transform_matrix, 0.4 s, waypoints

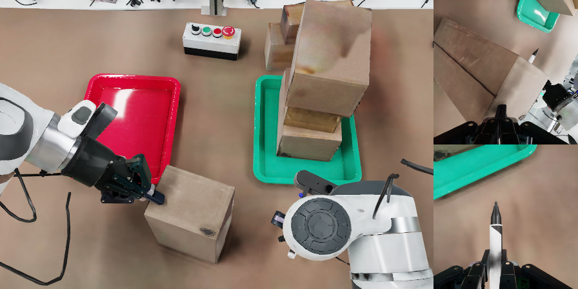R 211 -182 84, 24 -15 -96, -49 -87 1, 16. L 238 109 224, -22 -75 -62, 27 -66 70, 0. Camera -8 -3 860, 49 0 -87, 0 -100 0
right matrix: 0.836 -0.492 0.244 0.211 -0.468 -0.871 -0.150 -0.182 0.286 0.012 -0.958 0.084; gripper: 0.016
left matrix: 0.937 0.269 -0.221 0.238 0.013 -0.660 -0.751 0.109 -0.348 0.701 -0.622 0.224; gripper: 0.000

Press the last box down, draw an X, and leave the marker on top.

right matrix: 0.892 -0.451 -0.002 0.229 -0.451 -0.892 0.010 -0.137 -0.006 -0.008 -1.000 0.143; gripper: 0.000
left matrix: 0.939 0.267 -0.218 0.238 0.016 -0.667 -0.745 0.111 -0.344 0.696 -0.630 0.220; gripper: 0.001
